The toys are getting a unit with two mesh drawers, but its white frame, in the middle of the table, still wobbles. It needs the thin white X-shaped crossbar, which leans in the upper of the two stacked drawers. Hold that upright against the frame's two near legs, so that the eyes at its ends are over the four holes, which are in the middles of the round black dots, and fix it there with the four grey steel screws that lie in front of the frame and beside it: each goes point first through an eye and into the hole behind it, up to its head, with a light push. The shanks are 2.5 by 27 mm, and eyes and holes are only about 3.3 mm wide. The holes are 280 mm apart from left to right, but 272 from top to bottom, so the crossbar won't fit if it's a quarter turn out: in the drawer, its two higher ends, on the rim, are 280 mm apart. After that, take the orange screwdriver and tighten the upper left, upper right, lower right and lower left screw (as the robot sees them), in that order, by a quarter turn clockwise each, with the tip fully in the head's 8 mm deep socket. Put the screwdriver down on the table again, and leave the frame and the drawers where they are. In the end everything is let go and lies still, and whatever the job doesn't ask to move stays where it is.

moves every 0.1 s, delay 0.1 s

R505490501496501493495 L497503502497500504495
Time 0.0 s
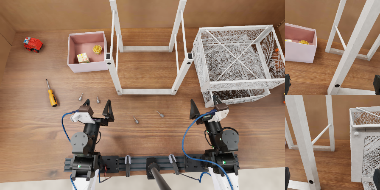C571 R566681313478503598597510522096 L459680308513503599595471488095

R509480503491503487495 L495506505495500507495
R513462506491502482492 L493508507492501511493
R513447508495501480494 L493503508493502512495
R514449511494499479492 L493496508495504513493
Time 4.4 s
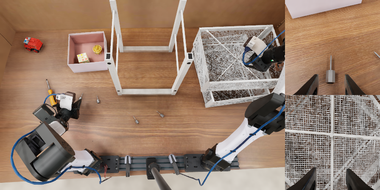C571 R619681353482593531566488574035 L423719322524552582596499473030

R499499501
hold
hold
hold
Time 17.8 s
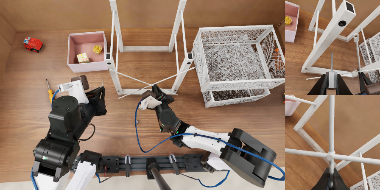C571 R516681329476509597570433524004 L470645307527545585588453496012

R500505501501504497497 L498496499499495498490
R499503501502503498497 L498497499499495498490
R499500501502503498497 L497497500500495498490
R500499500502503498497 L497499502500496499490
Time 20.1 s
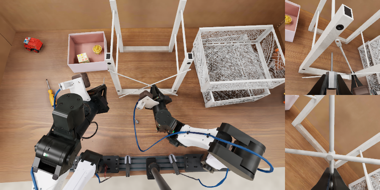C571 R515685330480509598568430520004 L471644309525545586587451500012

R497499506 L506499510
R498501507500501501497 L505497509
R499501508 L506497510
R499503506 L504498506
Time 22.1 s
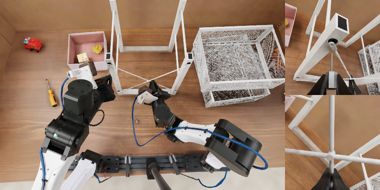C571 R514684334481508598569431519004 L475645318524545586587451501012

hold
R500500501500500501497 L499499501
R500501501 L499498502
R500501501500500502497 L499498503
R500501501 L500499503
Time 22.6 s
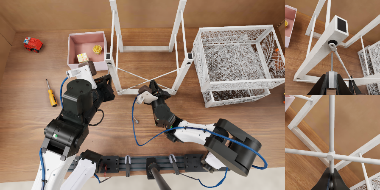C571 R514684335481508598570431519004 L474644318524545586587451501012

L501501503
L501501503
hold
hold
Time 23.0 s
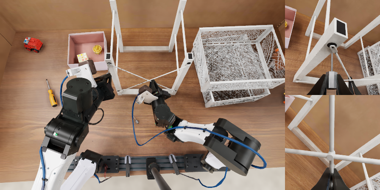C571 R514684335481508598570432519004 L474644319524545586587451501012

hold
hold
hold
hold
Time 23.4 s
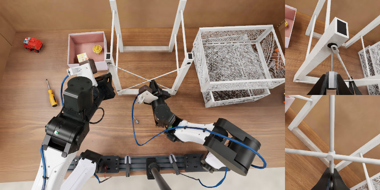C571 R514684335481508598571432519004 L475644319524546586587451501012

hold
hold
R500500500499501499497
R501500501 L500499500501499501490
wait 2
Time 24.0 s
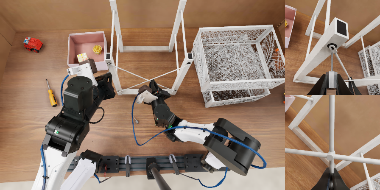C571 R514684335481508598570432520004 L475644320524545586587451501012

hold
hold
hold
R500498500
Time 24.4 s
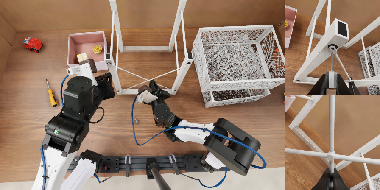C571 R513685335481509598570432520004 L474644320524545586587451502012

R501498500
R501498500
R501498500
R501498500
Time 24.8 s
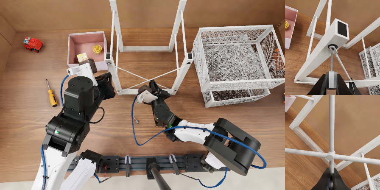C571 R513685335481509598570432520004 L474644320523545586588452502012

R501498500
R501498500
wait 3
L500501500499501499490
L500502499499502499490
hold
hold
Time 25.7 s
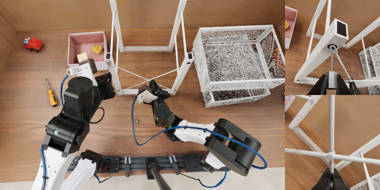C571 R514684335481509598570432520004 L475644319524545586587451501012

hold
L499502500
hold
hold
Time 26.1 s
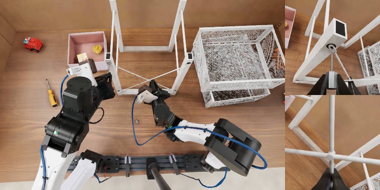C571 R514684335481509598570432520004 L475644319525545586587451500012

hold
hold
hold
L499502501499501500490
L499502501498501500490
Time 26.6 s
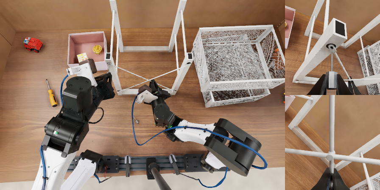C571 R514684335481509598570432520004 L475644319525545586587451500012

L500501501497502500490
L501500502497502500490
L501495503
L501493503
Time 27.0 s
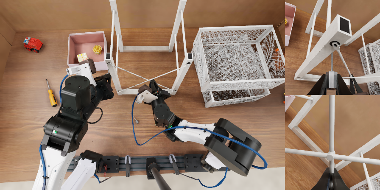C571 R514684335481509598570432520004 L474645319526547584587451500012

L501494502
L500494502
L499493501
L499494501
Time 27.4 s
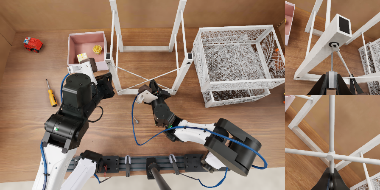C571 R514684335481509598570432520004 L475646320527548583587451500012

L500496501
L500498501
hold
hold
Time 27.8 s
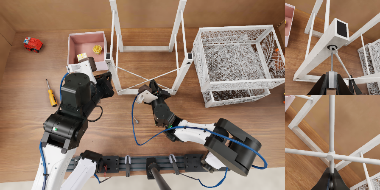C571 R514684335481509598570432520004 L474644320527548584587451500012

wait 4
L500500501
hold
L500501502
hold
L500500502
L500500503
L500500503
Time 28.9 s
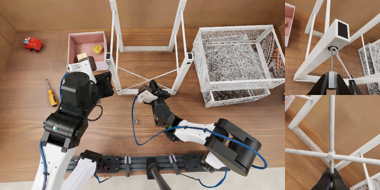C571 R514684335481509598570432520004 L474645321527548583587451500012

L501499503
L501498503
L501498504
L500498504
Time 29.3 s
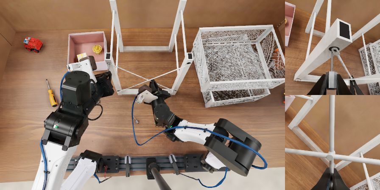C571 R514684335481509598570432520004 L474645321527549583587451501012

L500497504
L501497504
L501497504
L501497504
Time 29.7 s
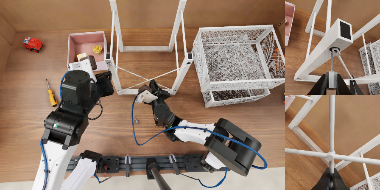C571 R514684335481509598570432520004 L474645322527549583587451501012

L500496504
L500496504
L500496503
L500496503
L500500500500500500490
L500500500
hold
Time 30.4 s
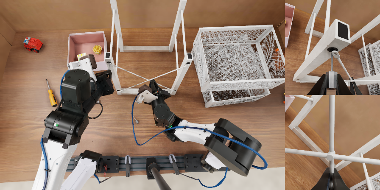C571 R514684335481509598570432519004 L474645322527548583587451500012

hold
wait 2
L500501494
L500501488501501500490
L500499484
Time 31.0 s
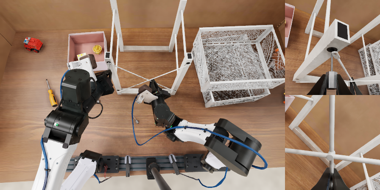C571 R514684335481508598571432519004 L474645322527548583587451500012

L500499482
R500502500 L501503484
R500502500 L502507491
R500502500 L501508496
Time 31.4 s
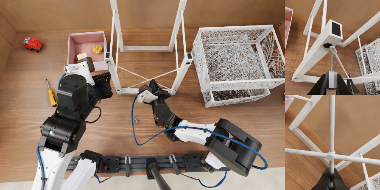C571 R514684335481508598571432519004 L474642319528545585587450498012

L501508499
L501508501
L500507502
L500505502
L500504501
